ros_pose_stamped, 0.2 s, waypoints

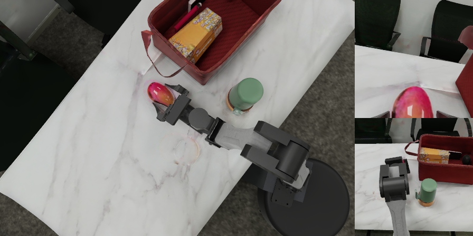R 495 -130 33, 94 -31 -16, -28 -94 18, 74. Camera 391 17 944, 3 -10 -99, -95 -31 0
pose: {position: {x: 0.4953, y: -0.1301, z: 0.0333}, orientation: {x: 0.760, y: -0.053, z: 0.627, w: 0.160}}
gripper: {position: 0.0737}

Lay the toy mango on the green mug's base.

pose: {position: {x: 0.5011, y: -0.1314, z: 0.0296}, orientation: {x: 0.764, y: -0.049, z: 0.623, w: 0.159}}
gripper: {position: 0.0740}
